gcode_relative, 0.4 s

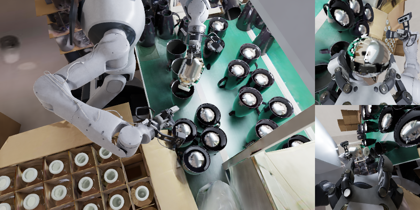R 228 -484 380, 74 55 -37, -29 -23 -93, 68. L 341 -254 387, -15 -82 -55, -47 -43 77, 106. Camera 129 -823 1147, 4 45 -89, 100 -8 0

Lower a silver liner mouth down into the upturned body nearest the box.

T1 G91 G1 X-47.4 Y-31.9 Z-13.0 A-9.5 B9.0 C-7.0 S68.3
T2 G91 G1 X-7.3 Y0.2 Z-8.3 A12.2 B-8.9 C-6.4 S64.8
